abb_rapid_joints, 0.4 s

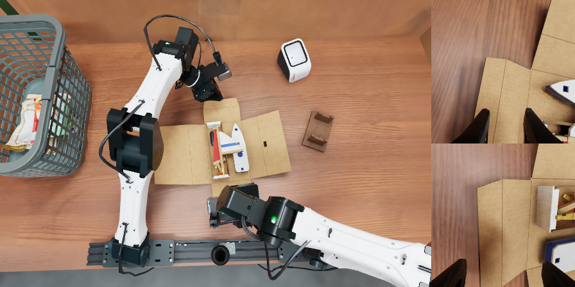R joints 65 71 41 -43 11 -33, 138 -33 81, 32 21 -92, 94 8 34, 54. L joints -14 142 128 -66 38 50, 463 12 98, -4 -64 -77, -94 -24 25, 25. Camera 60 30 793, 33 -1 -95, -3 -100 0
T_ROB_R: MoveAbsJ [64.8,71.2,40.7,-42.9,11.2,-32.6], vmax, fine, tool0;
T_ROB_R: g_MoveTo 54.4;
T_ROB_L: MoveAbsJ [-14.4,141.6,127.7,-66.4,38.3,49.9], vmax, fine, tool0;
T_ROB_L: g_MoveTo 24.6;

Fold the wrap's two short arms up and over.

T_ROB_R: MoveAbsJ [64.8,71.2,40.7,-42.9,11.2,-32.5], vmax, fine, tool0;
T_ROB_R: g_MoveTo 53.9;
T_ROB_L: MoveAbsJ [-13.0,148.2,131.6,-65.6,44.8,61.4], vmax, fine, tool0;
T_ROB_L: g_MoveTo 25.7;
